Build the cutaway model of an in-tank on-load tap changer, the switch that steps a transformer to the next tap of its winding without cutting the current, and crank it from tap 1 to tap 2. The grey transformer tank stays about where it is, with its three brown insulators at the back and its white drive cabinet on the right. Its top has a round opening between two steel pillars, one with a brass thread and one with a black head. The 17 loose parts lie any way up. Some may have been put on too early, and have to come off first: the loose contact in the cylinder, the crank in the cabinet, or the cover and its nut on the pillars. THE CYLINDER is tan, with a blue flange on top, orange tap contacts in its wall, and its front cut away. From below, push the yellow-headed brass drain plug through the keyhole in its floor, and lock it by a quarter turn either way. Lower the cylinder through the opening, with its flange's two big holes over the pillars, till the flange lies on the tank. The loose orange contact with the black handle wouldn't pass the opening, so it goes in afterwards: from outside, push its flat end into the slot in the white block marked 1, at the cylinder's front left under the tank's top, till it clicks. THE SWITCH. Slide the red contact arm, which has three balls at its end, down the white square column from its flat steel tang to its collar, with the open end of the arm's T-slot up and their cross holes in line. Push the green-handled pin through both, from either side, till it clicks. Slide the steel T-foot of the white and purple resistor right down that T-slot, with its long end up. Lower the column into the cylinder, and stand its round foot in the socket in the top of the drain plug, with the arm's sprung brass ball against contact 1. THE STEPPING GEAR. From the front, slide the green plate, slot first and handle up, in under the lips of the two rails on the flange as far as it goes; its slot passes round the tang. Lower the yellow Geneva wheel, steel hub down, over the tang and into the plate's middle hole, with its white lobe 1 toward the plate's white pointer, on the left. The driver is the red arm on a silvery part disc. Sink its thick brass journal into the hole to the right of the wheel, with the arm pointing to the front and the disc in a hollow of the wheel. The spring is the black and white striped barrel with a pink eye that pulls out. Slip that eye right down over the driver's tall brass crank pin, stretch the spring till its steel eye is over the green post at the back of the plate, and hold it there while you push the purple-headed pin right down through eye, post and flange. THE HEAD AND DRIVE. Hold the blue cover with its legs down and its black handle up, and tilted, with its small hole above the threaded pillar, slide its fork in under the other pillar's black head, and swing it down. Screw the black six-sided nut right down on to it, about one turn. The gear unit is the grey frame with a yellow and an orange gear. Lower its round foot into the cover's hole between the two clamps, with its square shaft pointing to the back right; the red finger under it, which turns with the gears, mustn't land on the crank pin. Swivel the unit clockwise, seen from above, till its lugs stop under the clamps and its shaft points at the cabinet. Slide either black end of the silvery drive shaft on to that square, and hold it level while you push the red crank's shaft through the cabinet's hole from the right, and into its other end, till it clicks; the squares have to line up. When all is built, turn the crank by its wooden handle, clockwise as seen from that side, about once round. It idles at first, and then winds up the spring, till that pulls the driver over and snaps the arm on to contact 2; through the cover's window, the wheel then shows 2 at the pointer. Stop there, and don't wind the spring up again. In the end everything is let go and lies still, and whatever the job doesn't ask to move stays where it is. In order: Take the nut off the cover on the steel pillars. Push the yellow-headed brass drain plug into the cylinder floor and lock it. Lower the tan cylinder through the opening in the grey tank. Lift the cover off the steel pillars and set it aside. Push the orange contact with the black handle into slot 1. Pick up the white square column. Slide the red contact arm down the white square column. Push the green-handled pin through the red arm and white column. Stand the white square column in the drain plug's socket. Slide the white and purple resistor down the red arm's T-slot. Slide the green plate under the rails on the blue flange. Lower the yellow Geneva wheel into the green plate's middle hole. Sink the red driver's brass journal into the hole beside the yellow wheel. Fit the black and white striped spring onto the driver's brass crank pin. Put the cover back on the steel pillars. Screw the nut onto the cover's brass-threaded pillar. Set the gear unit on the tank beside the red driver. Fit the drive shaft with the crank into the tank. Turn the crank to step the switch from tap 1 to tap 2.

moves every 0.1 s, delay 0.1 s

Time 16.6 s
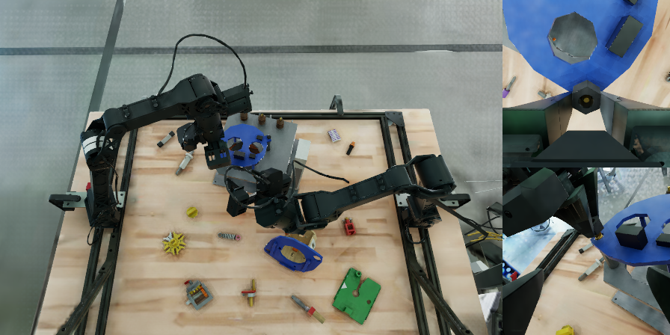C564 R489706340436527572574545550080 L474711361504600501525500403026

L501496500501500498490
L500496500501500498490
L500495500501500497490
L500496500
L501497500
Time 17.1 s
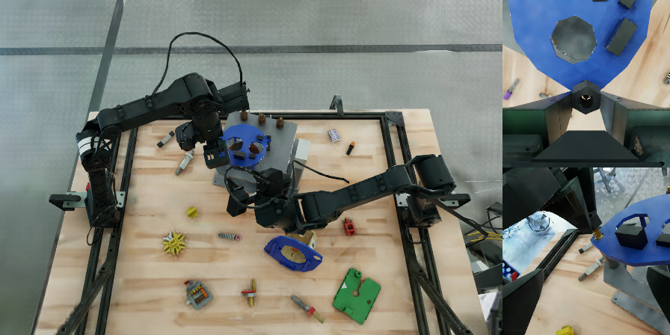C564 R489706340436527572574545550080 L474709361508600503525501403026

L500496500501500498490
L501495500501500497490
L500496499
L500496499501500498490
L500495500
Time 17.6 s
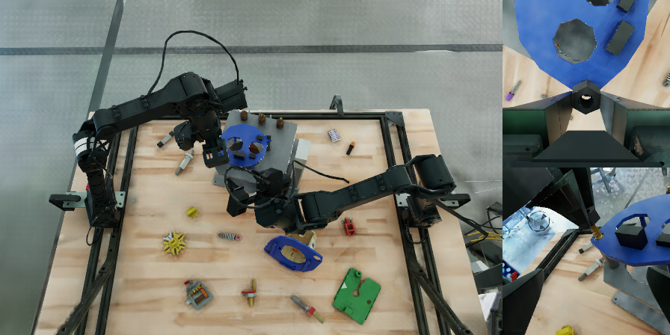C564 R489706340436527572574545550080 L474707361510599504525501403026

L501495500501500497490
L501496501
hold
hold
hold
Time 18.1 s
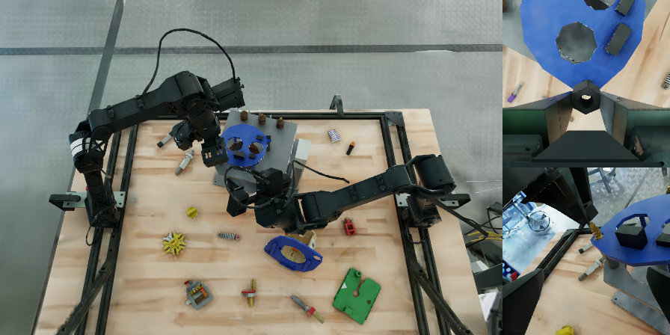C564 R489706340436527572574545550080 L475706362513599505525502403026

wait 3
R501499487500497500500
R503500475500494500500
R505501455500490499500
R507502443500488499500
R508501436500486500500 L512495496502506497490
R508501438500486500500 L523491491503511493490
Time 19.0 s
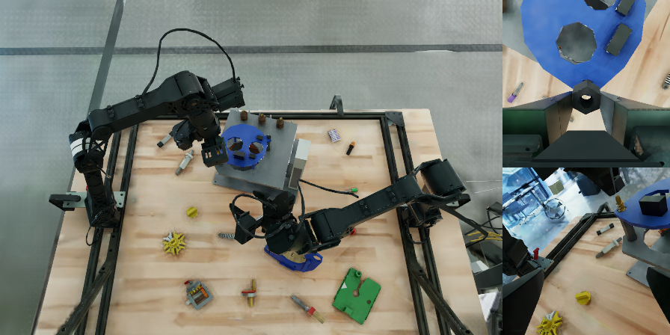C564 R491706320426527562566544560080 L475706362514599505524502403026

R508502439501486500500 L540481481505519487490
R509501438501486500500 L550475474506525483490
R509502437500486500500 L552472468507528482490
R508502438500487500500 L550473465508528483490
R506502450500489499500 L546489459507527488490
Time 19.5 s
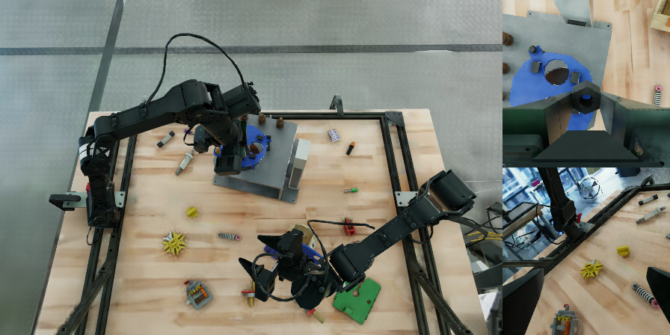C564 R496706289413526542550544575080 L497695351539592504488510401026

R504501463500492499500 L544505454507527493490
R502502483500496500500 L532529457505522501490
R501501493 L522544462505518507490
L509557470504513513490
L501561474503509516490
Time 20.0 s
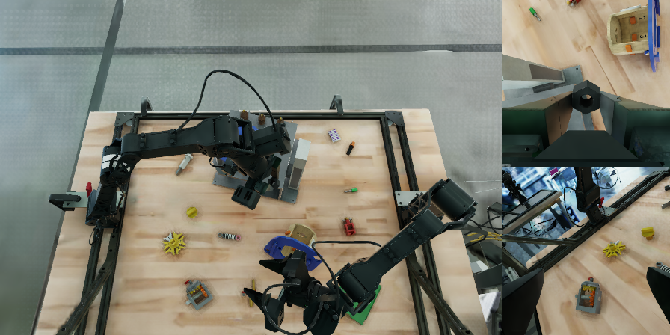C564 R498706277410526534542545579080 L513706330541591495452517414026

L494562478504507517490
L491562479504507517490
L486563481504508517490
L483562481504508517490
L484554487504506513490
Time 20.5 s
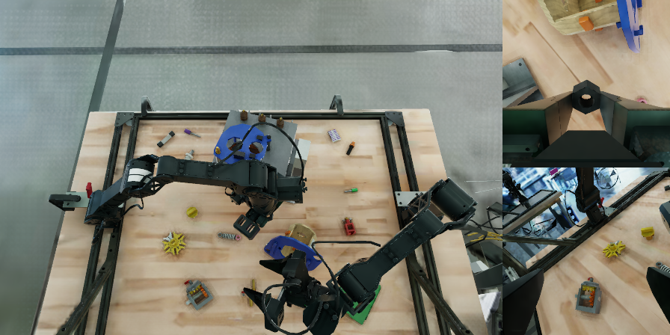C564 R498706277410526534542544579080 L509737320512599497437506423026

L487546491503504509490
L493531496501502505490
L498520499
L500508500
L500503500
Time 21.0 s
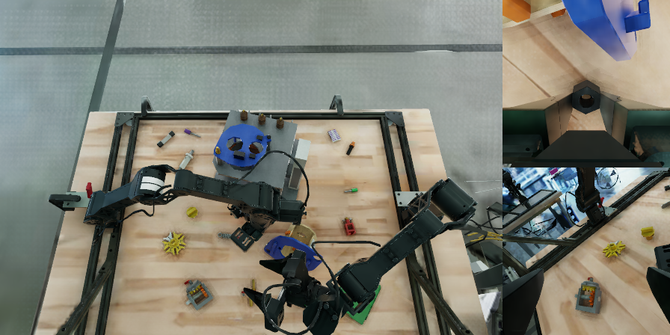C564 R498706277410526534542544579080 L504754317501600500433501426026

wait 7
L500501500
L500504500
L500505500
L500506500500499499490
L500505501
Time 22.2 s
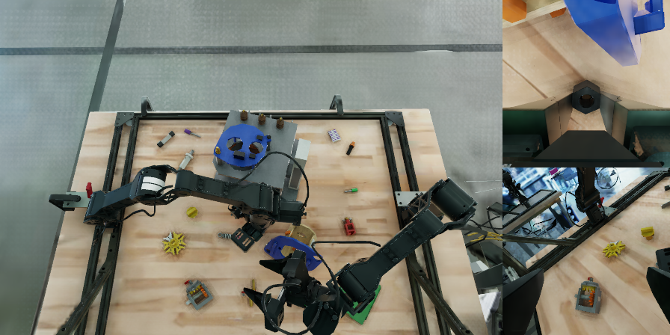C564 R498706277410526534542544579080 L504756317501600500433501426026

L500505500
L500503500
L500500500
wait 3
L500501500500500500514
L500500501500500500510
L500501500500500500508
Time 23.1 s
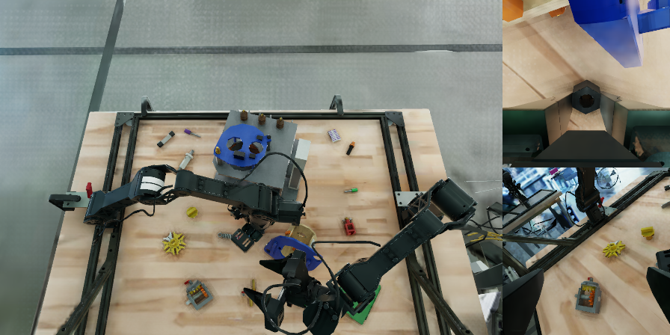C564 R498706277410526533542544579080 L505757317502600500433502426030

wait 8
L499495500
L499488500
L492483501500507500493
L486479503500513500493
L475484506501525500495
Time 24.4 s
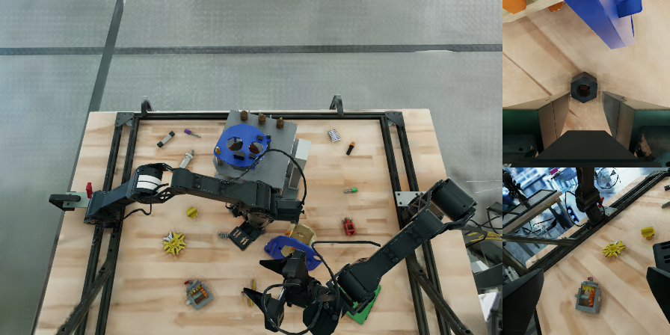C564 R498706277410526533542544579080 L503752317502600500429501429031

L467488508501532500500
L463492509501536500500
L463492508501536500500
R496504505506500496500 L463492509501536500500
R492507509511500492500 L463492509501536500500
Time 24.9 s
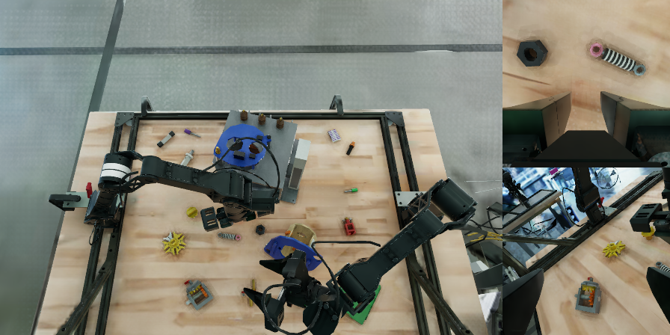C564 R497707277410527534543543580080 L486747321501600500402501478028

R486514516520500487500 L463491509501536500500
R482518520526501484500 L463491508501536500500
R479520522529501482500 L464491508501535500500
R480519522528501482500 L463492509501535500500
R480519522528500482500 L463493510501536500500
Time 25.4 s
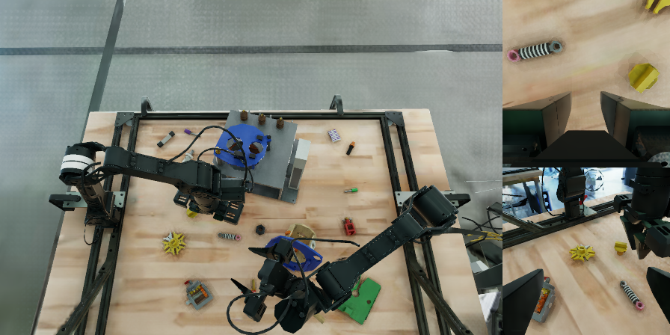C564 R490715286417533546548499588080 L467743325501600499408501539028

R480519522528500481500 L463492509501536500500
R480519522528500481500 L471493507501528500500
R480518522528501482500 L478495505501521500500
R480518521528500482500 L489497502500511500500
R480519522528500482500 L496499501500504500500
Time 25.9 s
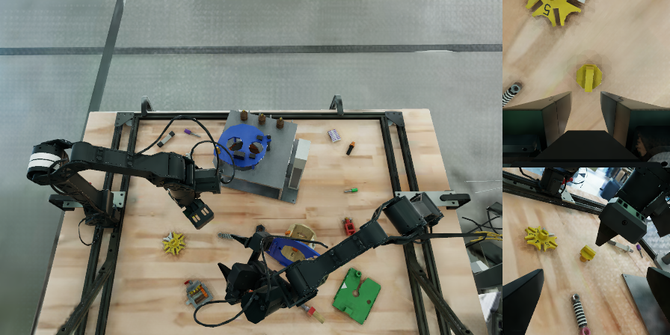C564 R480724297427531561537444574080 L453740329500600499437501578028

R484515518522500486500
R488511513517500489500
R493505507509501495500
R498501502503500499500
hold
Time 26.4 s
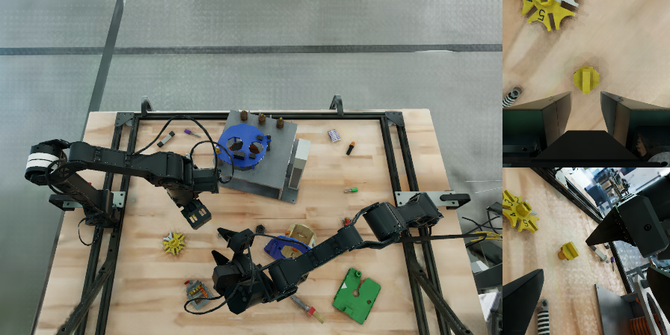C564 R474730304432525569524418552080 L452740329500600499439501579028

hold
hold
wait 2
L500508501
L499516501501500502500
L499517502
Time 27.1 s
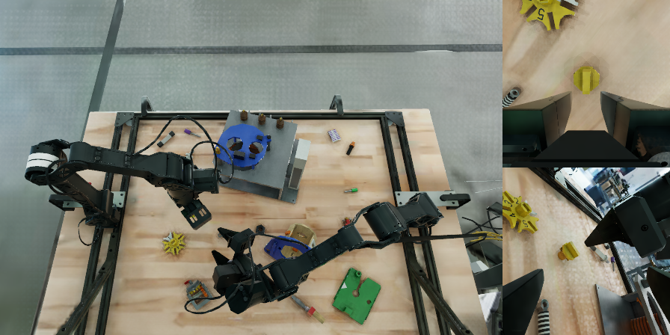C564 R474730304431524569524419553080 L452742329500600499439501579028

L500513501
L500511501
L499510501
L499506501
L499505500
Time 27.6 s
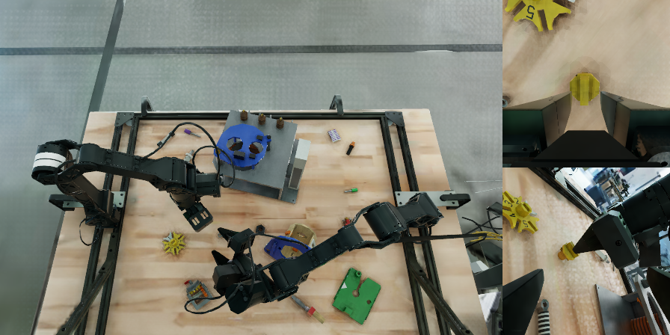C564 R474730304431524569524419553080 L452747329499600500438499579028

L500505500
L500506500
L499505500
L499504500
L499503500
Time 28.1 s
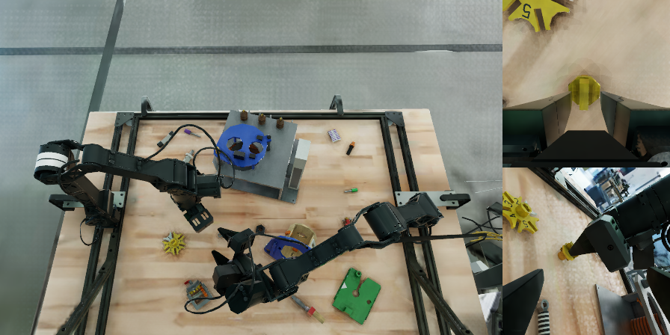C564 R474730304431524569524419553080 L452749329499600500438499579028

L499504500
L500502500
hold
L500501500500501500472
L499501500500501500472
